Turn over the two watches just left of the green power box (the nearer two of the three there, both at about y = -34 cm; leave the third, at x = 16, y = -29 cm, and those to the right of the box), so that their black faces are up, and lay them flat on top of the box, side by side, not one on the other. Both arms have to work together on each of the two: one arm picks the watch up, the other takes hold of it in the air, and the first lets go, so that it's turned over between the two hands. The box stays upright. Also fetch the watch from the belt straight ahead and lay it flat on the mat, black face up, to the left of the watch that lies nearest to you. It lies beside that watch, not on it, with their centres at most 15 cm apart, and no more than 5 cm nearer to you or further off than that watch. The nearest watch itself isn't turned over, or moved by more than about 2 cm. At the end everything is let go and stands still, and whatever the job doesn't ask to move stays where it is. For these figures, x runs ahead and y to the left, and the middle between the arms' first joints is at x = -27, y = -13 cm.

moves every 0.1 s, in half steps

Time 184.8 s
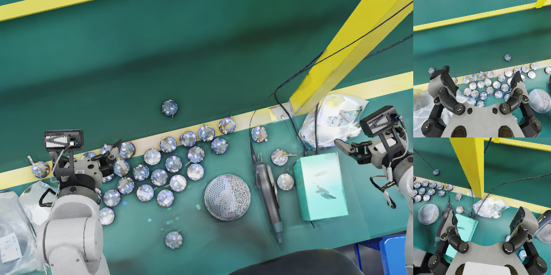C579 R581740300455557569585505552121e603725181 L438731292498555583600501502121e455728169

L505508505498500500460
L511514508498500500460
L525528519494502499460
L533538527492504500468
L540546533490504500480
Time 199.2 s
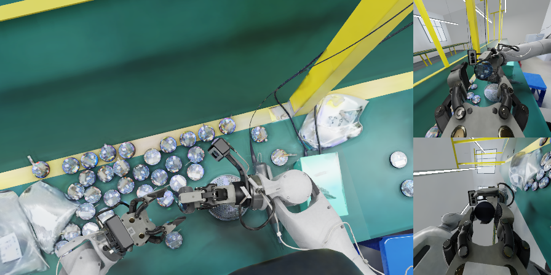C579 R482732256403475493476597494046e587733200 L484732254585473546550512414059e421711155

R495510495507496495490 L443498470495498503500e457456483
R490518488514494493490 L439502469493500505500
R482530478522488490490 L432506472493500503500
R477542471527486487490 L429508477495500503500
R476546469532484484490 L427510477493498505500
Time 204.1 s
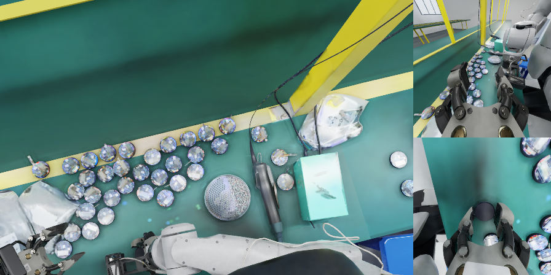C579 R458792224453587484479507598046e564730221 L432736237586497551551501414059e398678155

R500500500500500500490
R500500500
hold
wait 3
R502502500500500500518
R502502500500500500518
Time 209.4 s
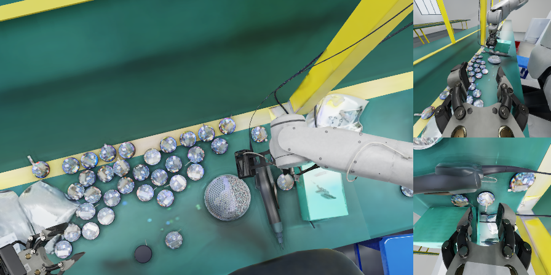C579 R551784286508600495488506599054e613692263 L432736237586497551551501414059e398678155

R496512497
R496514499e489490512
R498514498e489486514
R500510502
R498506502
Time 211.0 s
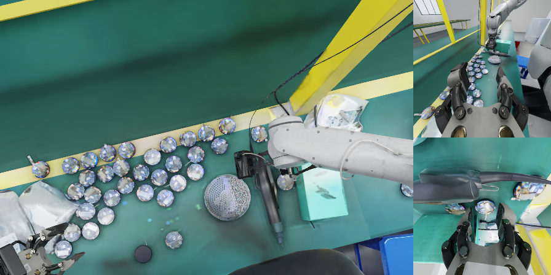C579 R551791287508600495488506599054e609691265 L432736237586497551551501414059e398678155

R500508502
R500506500
R498508498
R498508498
R498508498
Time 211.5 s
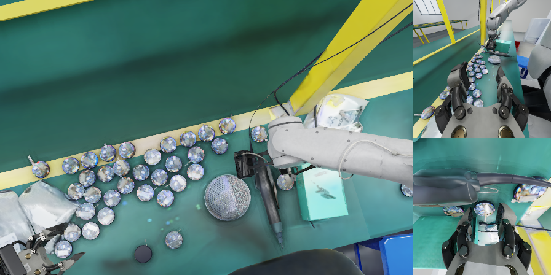C579 R551792287508600495488506599054e609691265 L432736237586497551551501414059e398678155

R498508500
R500500500
hold
R500498498
hold
R496500497 L509500504496500499500
R495500497500500498500 L519500508495502497500
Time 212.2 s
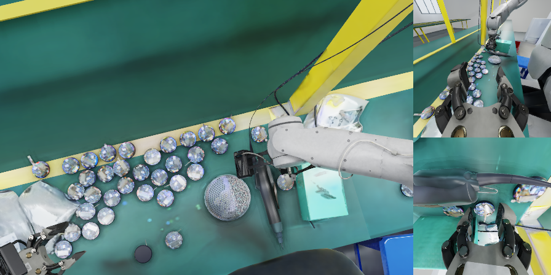C579 R550792287508600495488505599054e609691265 L433736238586497551551500414059e398678155

R495500497500500498477 L540498516487504493500
R496500499500500500477 L554498527482506490500
R500500500500500500484 L563494531478508487500
R500500500500500500486 L566494536478508487500e498510518
R500490500500500500486 L569492534480508488500e498510522
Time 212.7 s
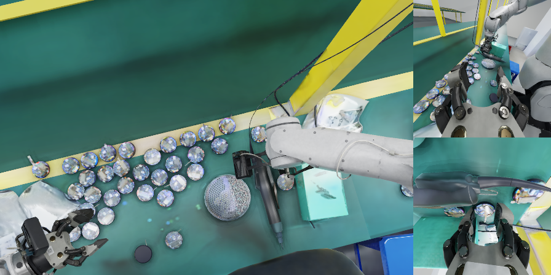C579 R550792287509600496488505599045e608691266 L446736245588499547546479414059e398681158

R500478498500500500486 L569494532478508489500
R496452499500500502490 L567494534478508487500
R493432503501500506490 L569492534478508487500
R485422503503502515490 L563492531482508488500e497512534
R484422501504502519490e542460492 L558492526484508491500
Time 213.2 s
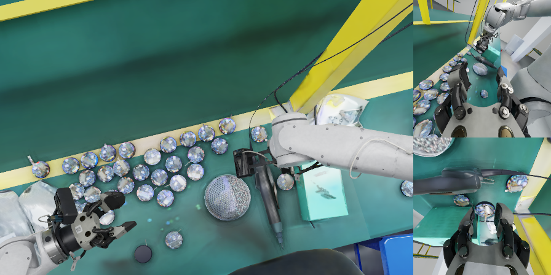C579 R548779286503600495488505599045e614686265 L462735253591499542538458418059e398685164

R484434501504502519490e538464491 L547496522485506493500
R480436498505502524490 L547494522487506491500
R473434491504504529490 L550496524486506491500
R475440493503504525490 L545494521485506493500
R470444486504504529490 L550494524483506493500
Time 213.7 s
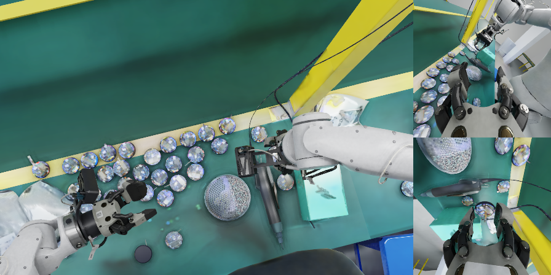C579 R541765284481598499490499600045e624680261 L472735259592499538531444423059e399689170

R462444476505504536490 L559496530480506490500
R477464481503502523490 L545494519489506492500
R478468479503502523490 L543494519489506492500
R463458472505504534490 L554498527480506490500e509516547
R459450463505504538490 L569494532478508487500e515522556
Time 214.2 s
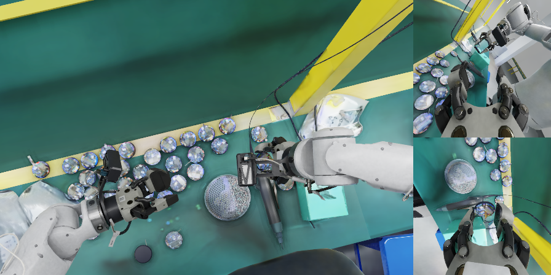C579 R532754278455589504494493600045e632678253 L485734266594497535522430433059e401694180

R460452463505504538490 L567496534478510489500
R464456468505504538490 L567496534478508489500
R469462469505506538490 L569494534478508489500
R480474478505506538490e532504451 L562496527478508487500
R488484481503504537490e528504453 L553496521478508487500
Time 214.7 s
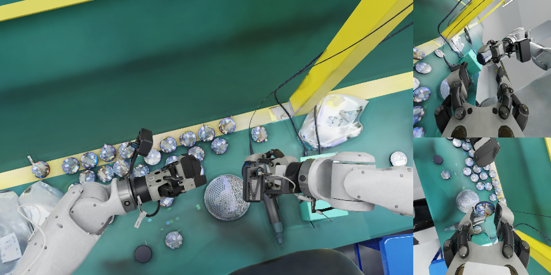C579 R522744272427567510502487599045e640677244 L500733274595494529510415448059e407699192

R493490486503504537490 L537498508478508489500
R495490487503506537490 L529498500478508489500e520520512
R496494489503506535490 L523500497478508489500e519522506
R494494489503504535490 L521498496476506487500
R492494488503504537490 L521500496476508489500
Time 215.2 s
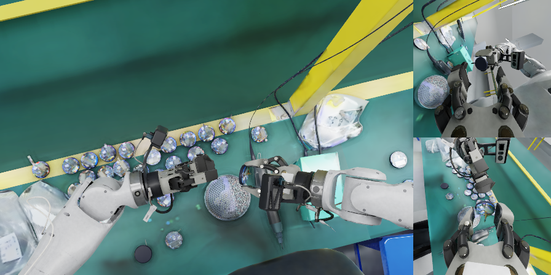C579 R518740270409537516510485598045e643678238 L507733275596490525499406467059e411703196

R492494488503506537490 L522502494476508489500
R493496486501504533490 L521498496482506490500
R493496486501502527490 L518500493487504493500
R494498491500502520490 L513500495491504496500
R495498493501502515490 L513500497
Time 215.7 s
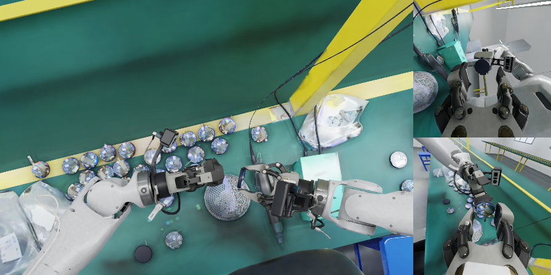C579 R515737268403513519518486597045e642683238 L510733274597487522492402480059e413705198

R497498495502500511490 L515498497
R497498495500500508490 L515498497
L513498495
L511500496
L507500495e507510495
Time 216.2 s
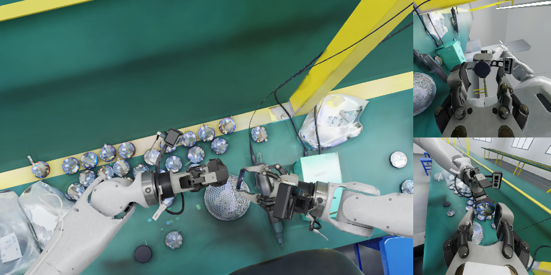C579 R515737268402509520518486597045e641684238 L513733274597487522492402480059e414705198

L505500497e507508495
hold
L502500498
L503500496
hold
hold
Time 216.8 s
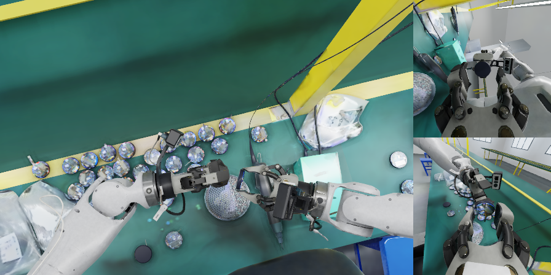C579 R515737268402508520518486597045e641684238 L513733273597487522491402481059e415706198

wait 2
L507500497
L511502494
L514502491
L514504491
L516502491
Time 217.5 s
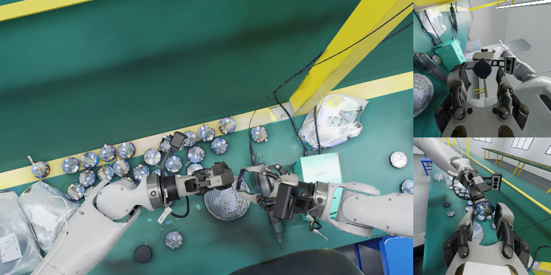C579 R515737268402508520518486597045e641684238 L516733272597487522492402480059e415707197

L516502493498500498500
L516500493
L515502495
L511502498
L511500496
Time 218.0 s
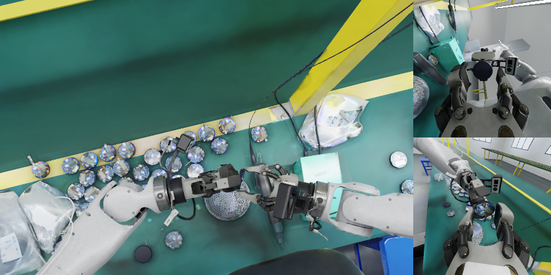C579 R515737268402508520518486597045e641684238 L519733271597486522490402481059e416708197

L513500497
L511500496
L507502497500500500493
L502502498500500500493
L502502498500500500472
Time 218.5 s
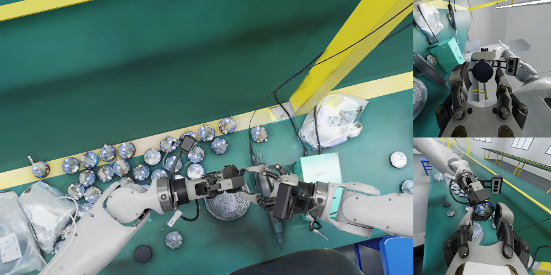C579 R515737268402508520518486597045e641684238 L521733270597486522491402481050e417708197

L502500500500500500476
L502500500500500500485
L500500500500500500485
L500500500500500500485
hold
R500500500500500500517
R500500500500500500517
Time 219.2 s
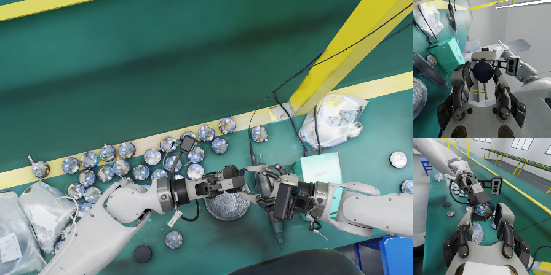C579 R515737268402508520518487597052e641684238 L521733270597486522491402481046e417708197

R500500500500500500513
hold
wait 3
R504500499
R509500498
R530500494 L500500500
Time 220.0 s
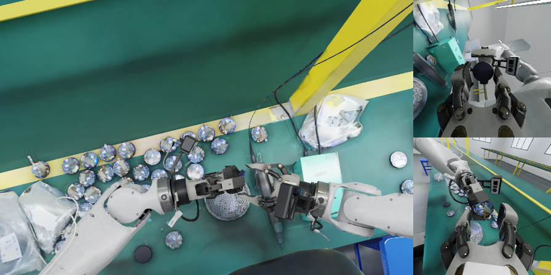C579 R516737268402508520519486597060e642683237 L521733270597486522491402481046e417708197

R545500489
R561504490 L514504501503502507490
R569502490 L526508503508504512490
R575504495496502497500 L546512505514508519490
R576506497495502497500 L560518508519512528490
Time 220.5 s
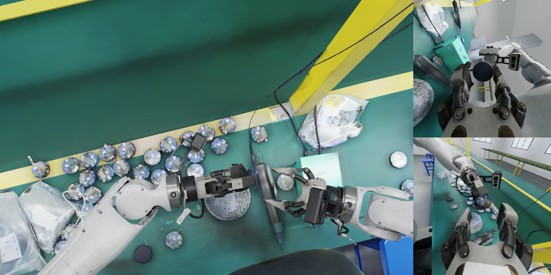C579 R531737265402508519518488598060e647674230 L527737270598497518502403474046e419708201

R576506499 L568516508520514531490
R578508499496502497500 L570514508521514529490
R578508499495502497500 L570518506523514529490
R576506499495502497500 L570520508522514531490
R576506499 L567520510520512531490e546502544
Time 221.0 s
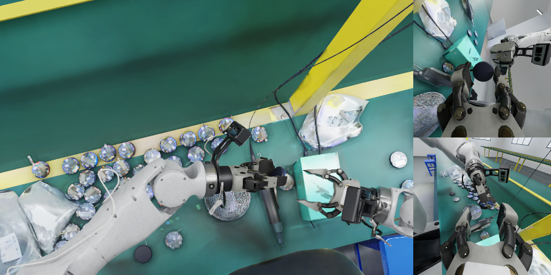C579 R549737265402509519519491598060e650665224 L545743272597523508524413456046e427707214

R576506499496502497500 L567518510522514531490e552502545
R576506499 L570518508520514531490
R576506499496502497500 L569518510520514531490
R576506499496502497500 L568520506522514531490
R576506499496502497500 L566520507522514531490
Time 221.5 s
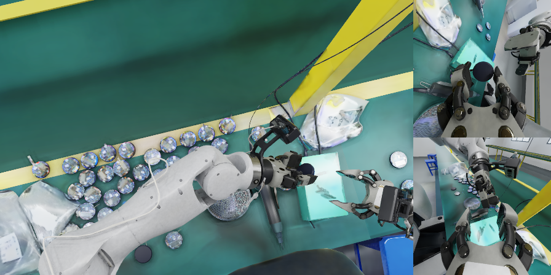C579 R567738264403511520519494598060e651659219 L562749274588548504540433438046e441705226

R576506499495502497500 L556520505522514531490
R574506499495502497500e498478502 L544520507522514531490
R562504498e497482505 L526520503520514533490
R552506496496502497500 L514518503520514533490
R537504497495502497500 L508518502522514533490e538476522
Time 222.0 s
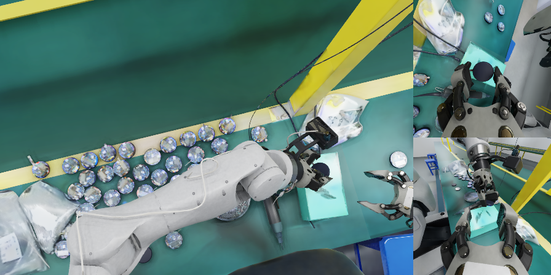C579 R581739264403513521521497598060e651655219 L569755274571570506547458422046e454698235

R527502499 L505520503522512533490e539478520
R523500498496500499500 L506518499520512531490
R523502498496502499500 L506518501522514531490
R522502500496502499500 L505518503522514531490
R521500498 L505518503520512531490
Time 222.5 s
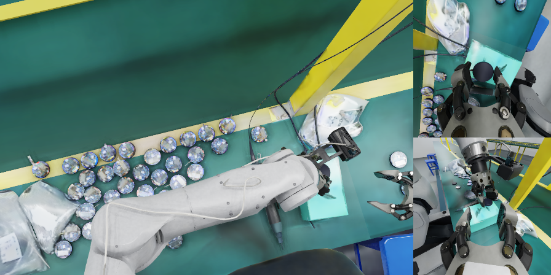C579 R586739263403514521521500598060e651654218 L571761274551585514546487412046e465692240

R520500500496500499500 L502516502514508521490
R519500498 L502514502508506512490
R515500499496502499500 L497514504505502507490
R512500500 L500508502
R515500499 L500506500
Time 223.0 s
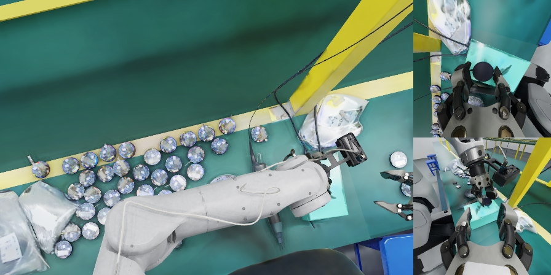C579 R590739263404515521522503597060e651654218 L571763275544588517543495410046e470690241

R515500499498500500500 L498506502e501512494
R511502498 Le501512494
R508500500
R506500499
hold
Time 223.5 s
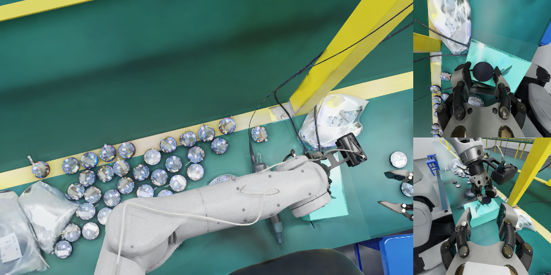C579 R592740263404516521522503597060e651653218 L571764275544588517543496410046e470691240

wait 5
L500504500
L500510500
L502510500
L502510498
L504508499
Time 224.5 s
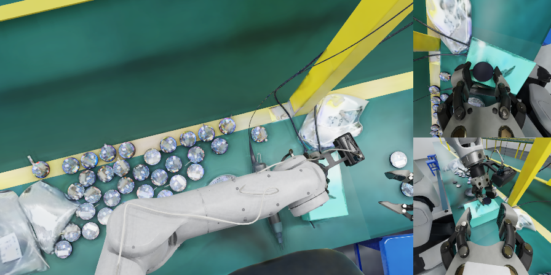C579 R592739263404516521522504597060e651653218 L570766275544588517544496410046e470692239

L503508496
L502508498
L502510498
L500500500
L500500500
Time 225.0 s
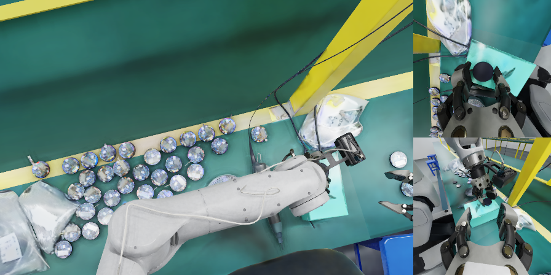C579 R592739263404516521522504597060e651653218 L571767275544588517544496410046e471692239

hold
L500500500
L498498500
hold
L498498500500500500517
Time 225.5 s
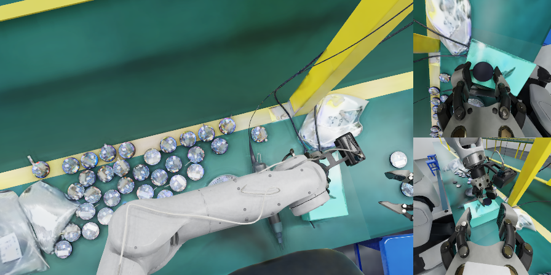C579 R592739263404516521522504597060e651653218 L571767275544588517543496410047e471692239

L500498500500500498517
L500494500500500498514
L502490498
R496500501498500498500 L500472500
R493502503499500494500 L496454501
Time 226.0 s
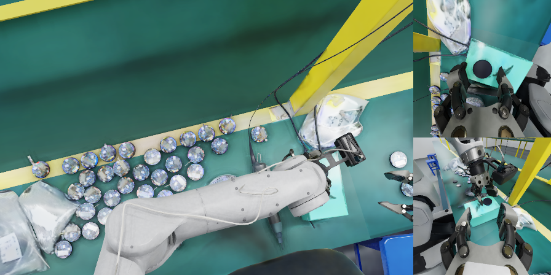C579 R592740263404517521522504597060e651653218 L570764275544588517543495410062e468692239

R478504508499498485534 L479448502496496491500
R467506512498494477534 L465450501491494484500e435508497
R456506518500492469523 L444464505486490479500
R451508521501492465506 L437472499483490474500
R445504519501492465500 L429480498483488472500
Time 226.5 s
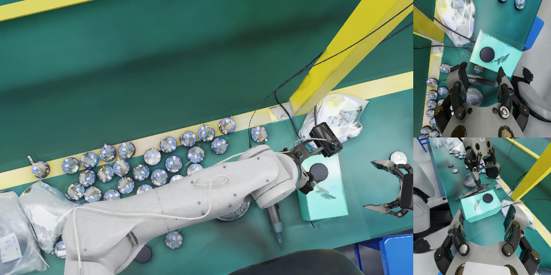C579 R584745266411542516518501598093e651648215 L559753275557581511547479414062e451694237

R445504519501490464500 L431478498483488472500
R443504519501490464500 L431478496483490474500
R443506519501490465500 L431476498483490474500
R442506517499490465500 L431478500483488472500e430526441
R440506516499490465500 L431478500481488472500e437526438
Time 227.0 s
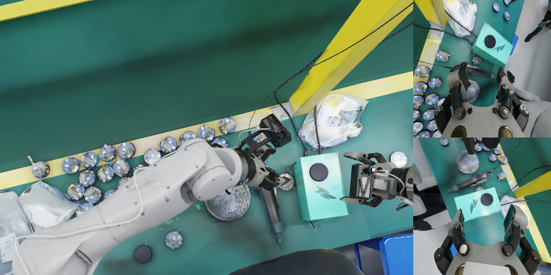C579 R574749270431571509511499599094e650649216 L542747275575566505546455423062e430698225

R435504517500488467500 L431478498481488472500
R435506517500488467500 L430478502483488474500
R435506517500488467500 L430480502483488474500
R433504517499488467500 L430478502483488474500
R431506517499488467500 L428480502483488474500
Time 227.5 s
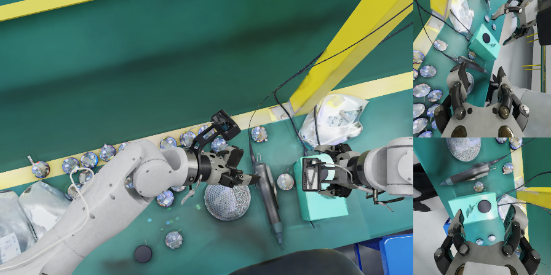C579 R563753273459591501502499600094e648667228 L524741274588547503538433436062e418700212

R429506518500488467500 L428480504483488474500
R440516514500490469500 L436484503481486474500
R449526510500490469500 L442486503480488476500e484512458
R465540501497490467500 L459492500482488476500e495516464
R472546498497490465500 L473492503483488474500
